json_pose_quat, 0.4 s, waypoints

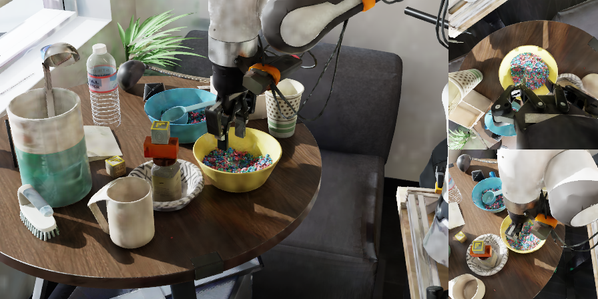R 492 102 98, 0 0 -100, 46 89 0, 56. Camera 361 1142 730, 12 -84 -53, -99 -14 0
{"arm": {"position": [0.492, 0.102, 0.098], "rotation": [0.001, 0.235, 0.972, 0.001], "gripper": 0.056}}

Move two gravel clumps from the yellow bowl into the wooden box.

{"arm": {"position": [0.493, 0.104, 0.030], "rotation": [-0.001, 0.239, 0.971, 0.001]}}
